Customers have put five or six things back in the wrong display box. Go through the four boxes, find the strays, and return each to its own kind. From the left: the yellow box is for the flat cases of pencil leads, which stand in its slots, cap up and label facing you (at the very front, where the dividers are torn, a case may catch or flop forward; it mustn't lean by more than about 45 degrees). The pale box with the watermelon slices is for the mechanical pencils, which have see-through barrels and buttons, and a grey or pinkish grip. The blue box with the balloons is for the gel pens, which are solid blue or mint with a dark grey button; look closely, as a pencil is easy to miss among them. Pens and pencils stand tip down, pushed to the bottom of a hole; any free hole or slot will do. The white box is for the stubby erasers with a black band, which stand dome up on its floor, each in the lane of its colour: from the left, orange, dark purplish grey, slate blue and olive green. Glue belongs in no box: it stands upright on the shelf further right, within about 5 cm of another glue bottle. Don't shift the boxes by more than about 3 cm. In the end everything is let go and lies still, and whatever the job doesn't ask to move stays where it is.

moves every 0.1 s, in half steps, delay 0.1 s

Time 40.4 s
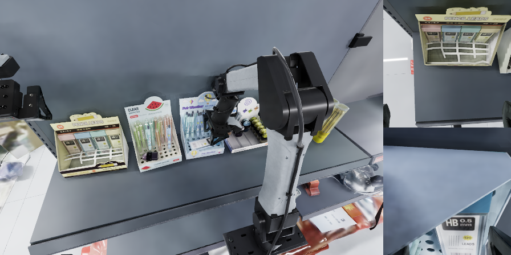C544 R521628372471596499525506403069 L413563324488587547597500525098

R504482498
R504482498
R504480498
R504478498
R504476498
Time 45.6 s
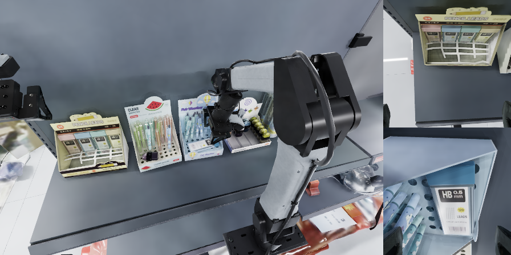C544 R520620368471595507521513403080 L413563324488587547597500525098

R497522494492500499500
R498524496492500499500
R500528496490500499500
R500534496488500499500
R501538494488500499500
R500538496488500499500
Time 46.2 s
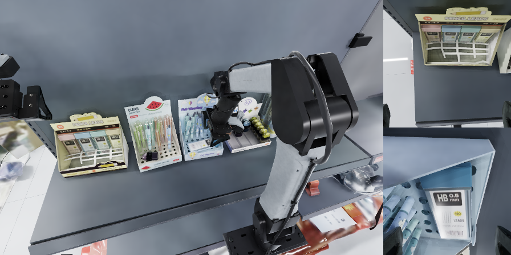C544 R520622367471596505521511403080 L413563324488587547597500525098

R500532496490500499500
R501536494488500499500
R501536492488500499500
R501538492486500499500
R501538490486500497500
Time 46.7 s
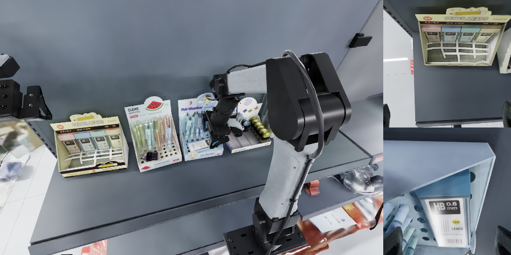C544 R520625367472596502521508403080 L413563324488587547597500525098

R501538490486500497500
R501532490488500499500
R501526492490500499500
R501524492492500499500
R501522492492500499500
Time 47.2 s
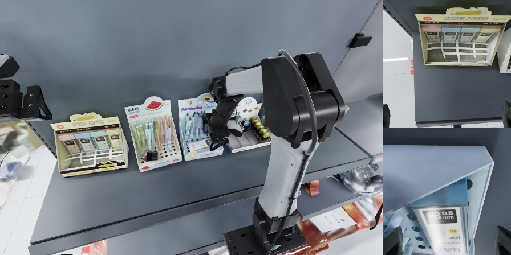C544 R520627367473596499521505402080 L413563324488587547597500525098

R501522492492500499500
R501522492490500499500
R501520492492500499500
R501514494
R500504496
hold
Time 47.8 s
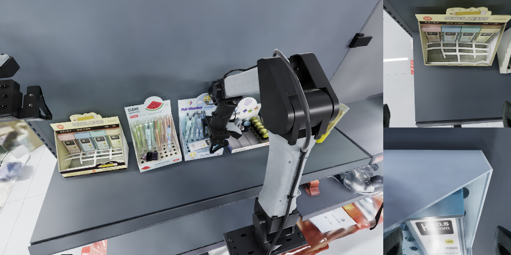C544 R520630366473596496521502402080 L413563324488587547597500525098

hold
R500504498
R500508496
R500508496500500500492
R500504500500500500492
R500500502502500500475
R500500504502500500479
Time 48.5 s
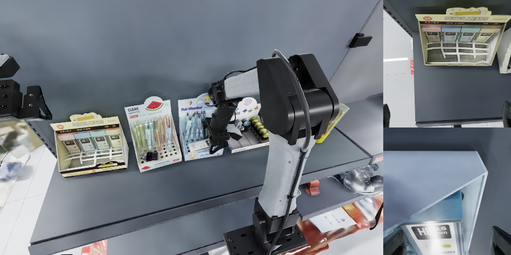C544 R520631365473596495521501402063 L413563324488587547597500525098

R500500502500500500490
hold
hold
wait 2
R500502502
R500502502500500500485
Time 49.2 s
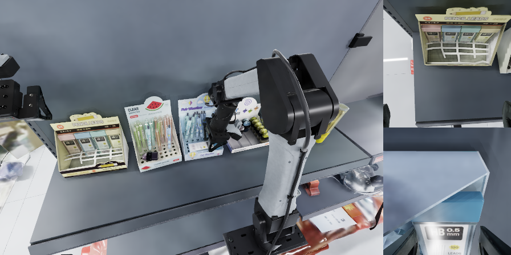C544 R520632365473596495521501402052 L413563324488587547597500525098

R500500502502500500485
R500498500502500500490
R500498500502500500491
R500498500500500500491
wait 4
R500484504506500501490
R499468508512500503490
R498438504522500504490 L495510506500506498500
R496410500532498507490 L491520511500510496500
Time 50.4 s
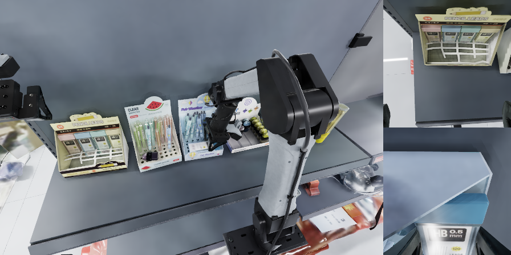C544 R520631365473596496521502402047 L413563324488587548597500524098

R496414496532498507490 L489522513500512496500
R475426484532490499490 L486536523501520494500
R457444470531482491490 L481544532501528492500
R462464474525484488490 L485538529503526492500
R460466476530484485490 L483540533505530492500
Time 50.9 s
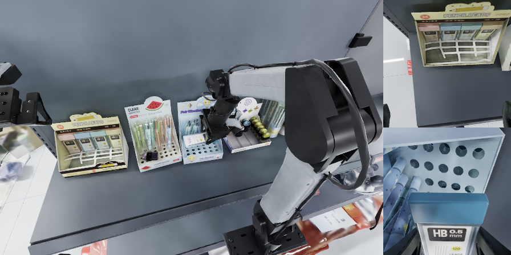C544 R513616360471595512531521407047 L409570326495588546599497517098

R458468480534484479490 L483542533509534491500
R469476487528488480490 L488532527509528493500
R461470486532486481490 L488538527509528493500
R459468488536484479490 L488536527511530493500
R470470495532490483490 L490528521511524493500
